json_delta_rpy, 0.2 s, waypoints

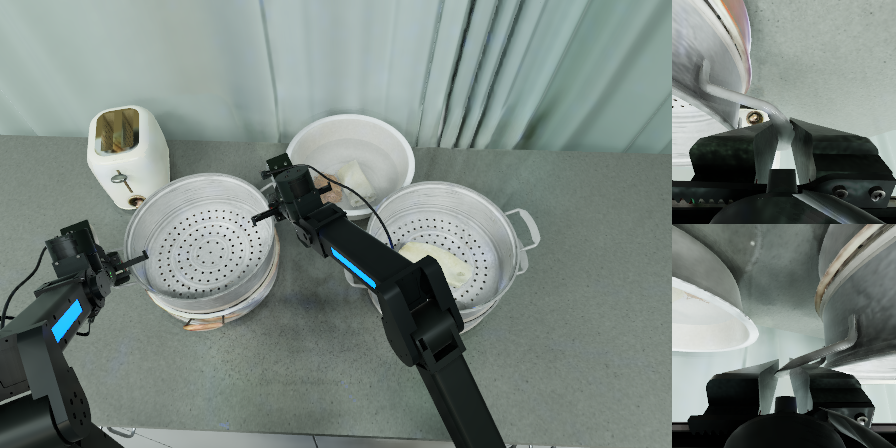R 568 105 162, 72 38 -59, -47 88 0, 10. L 392 432 157, 56 29 -78, -45 89 0, 9. Camera -5 -17 949, 54 1 -84, 0 -100 -1

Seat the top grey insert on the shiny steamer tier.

{"right": {"position": {"x": -0.8, "y": 0.1, "z": -6.8}, "rotation": {"roll": 0.1, "pitch": 0.4, "yaw": 0.0}, "grip": 0.00}, "left": {"position": {"x": -1.6, "y": -1.0, "z": -5.3}, "rotation": {"roll": -0.1, "pitch": 0.6, "yaw": 0.3}, "grip": 0.00}}
